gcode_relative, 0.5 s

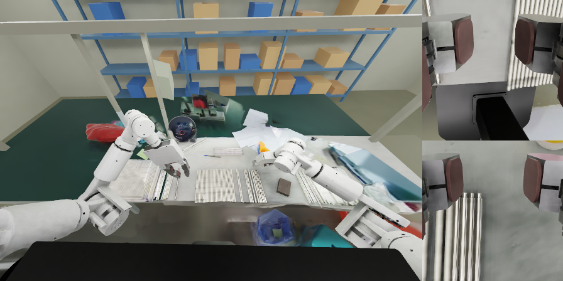R 628 -317 49, 40 2 -92, 5 -100 0, 63. L 504 182 120, 1 -27 -96, 4 -96 27, 47. Base. Camera 63 -2 886, 69 2 -73, 2 -100 -1

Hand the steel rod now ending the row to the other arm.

T1 G91 G1 X0.0 Y0.0 Z0.0 A0.0 B0.0 C0.0 S63.0
T2 G91 G1 X0.0 Y0.0 Z0.0 A0.0 B0.0 C0.0 S45.7
